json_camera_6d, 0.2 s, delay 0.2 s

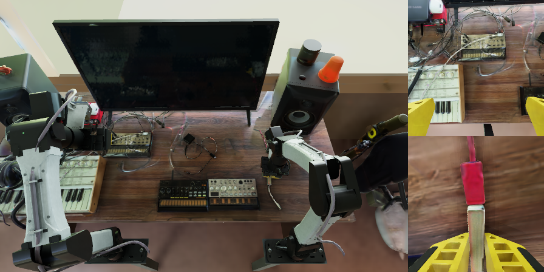R 268 158 988, 0 54 84, 99 13 -8, 14. L -349 10 735, 0 5 100, 100 0 -1, 94. Camera 936, 0 -53 -85
{"right": {"position": [0.268, 0.158, 0.988], "rotation": [0.152, -0.830, 0.536, 0.988, 0.129, -0.080], "gripper": 0.014}, "left": {"position": [-0.349, 0.010, 0.735], "rotation": [0.005, -0.999, 0.049, 1.000, 0.005, -0.005], "gripper": 0.094}}

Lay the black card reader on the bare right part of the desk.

{"right": {"position": [0.268, 0.157, 0.989], "rotation": [0.153, -0.830, 0.536, 0.988, 0.130, -0.081], "gripper": 0.036}, "left": {"position": [-0.349, 0.010, 0.735], "rotation": [0.005, -0.999, 0.049, 1.000, 0.005, -0.005], "gripper": 0.094}}
